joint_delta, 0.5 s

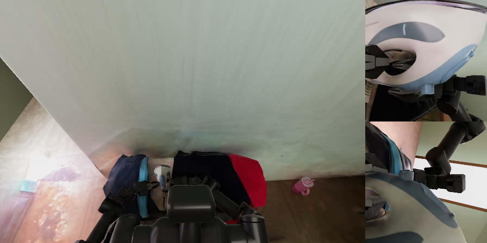R joints -18 -21 53 -88 -12 -12 47, 315 137 99, -9 99 -13, 97 12 21, 37. L joints 24 44 -5 -106 15 -16 -46, 336 179 84, 39 -87 -29, -91 -34 -22, 0. Camera -64 31 1183, 64 -1 -77, 0 -100 1

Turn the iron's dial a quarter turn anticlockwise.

R501498504494502503494463 L451490481521509516477500
